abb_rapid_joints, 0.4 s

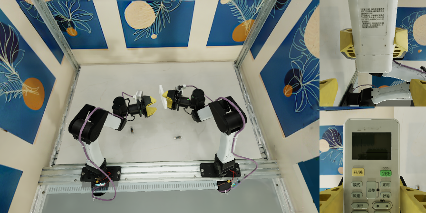R joints 21 111 42 69 -56 91, 356 -30 153, 25 97 -1, -2 0 -100, 54. L joints -23 106 35 71 56 -90, 313 23 155, 20 -98 -1, 2 -1 100, 76. Camera -176 3 956, 51 -1 -86, -3 -100 -1
T_ROB_R: MoveAbsJ [20.7,111.0,42.1,68.8,-56.1,90.9], vmax, fine, tool0;
T_ROB_R: g_MoveTo 53.7;
T_ROB_L: MoveAbsJ [-22.6,106.1,34.6,71.2,55.7,-90.4], vmax, fine, tool0;
T_ROB_L: g_MoveTo 76.3;

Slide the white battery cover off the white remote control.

T_ROB_R: g_MoveTo 13.2;
T_ROB_L: MoveAbsJ [-27.5,109.0,37.4,72.2,49.3,-91.7], vmax, fine, tool0;
T_ROB_L: g_MoveTo 76.4;
